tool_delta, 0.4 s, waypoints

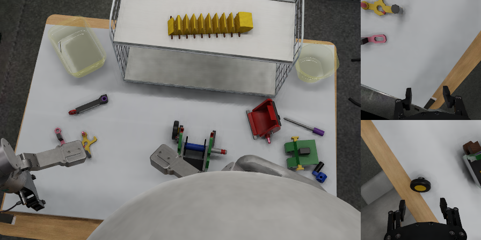R 12 933 106, -34 94 -1, 58 22 79, 61. L -323 956 157, -1 100 0, 44 0 -90, 55. Camera 1021, 0 95 32, 100 0 0

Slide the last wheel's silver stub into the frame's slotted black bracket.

R497501506506503532501 L500500500500500500499
